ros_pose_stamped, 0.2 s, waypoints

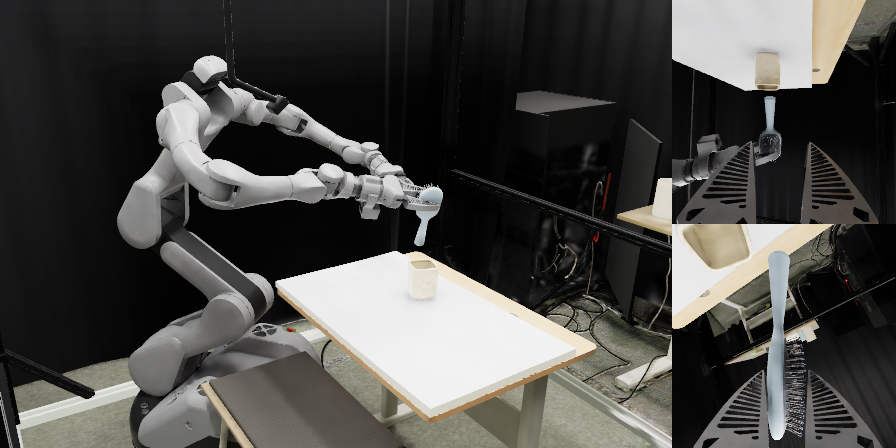R 682 83 309, 78 58 -25, -47 80 38, 52. L 550 301 253, 60 -78 -16, 80 61 2, 69. Camera 999 -1681 880, -31 89 -34, 94 33 0
right_pose: {position: {x: 0.6822, y: 0.0830, z: 0.3087}, orientation: {x: -0.094, y: 0.785, z: 0.305, w: 0.531}}
right_gripper: {position: 0.0522}
left_pose: {position: {x: 0.5497, y: 0.3011, z: 0.2529}, orientation: {x: 0.342, y: 0.679, z: -0.283, w: 0.584}}
left_gripper: {position: 0.0688}

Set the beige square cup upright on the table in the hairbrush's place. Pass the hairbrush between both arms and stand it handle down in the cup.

right_pose: {position: {x: 0.6797, y: 0.0793, z: 0.3130}, orientation: {x: -0.138, y: 0.781, z: 0.223, w: 0.566}}
right_gripper: {position: 0.0113}
left_pose: {position: {x: 0.5390, y: 0.3137, z: 0.2429}, orientation: {x: 0.339, y: 0.686, z: -0.284, w: 0.578}}
left_gripper: {position: 0.0701}
